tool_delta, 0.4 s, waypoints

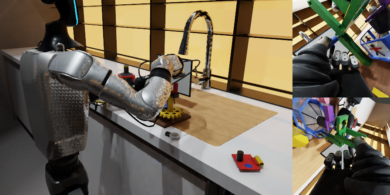R 58 198 883, -62 34 71, -76 -3 -65, 17, tips -5 -80 140, -4 -113 142, 3 -82 91, 19 -84 92, 32 -91 85. L 48 246 958, 73 -67 -15, 63 56 54, 13, tips -1 89 135, -1 117 138, 6 89 85, 19 95 84, 32 100 78. Camera 378, 0 33 94, 100 0 0

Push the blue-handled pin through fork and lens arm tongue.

R500500500500500500483t500501500i500500500 L504500502500499498487t500499500i500500500m500500500r500500500
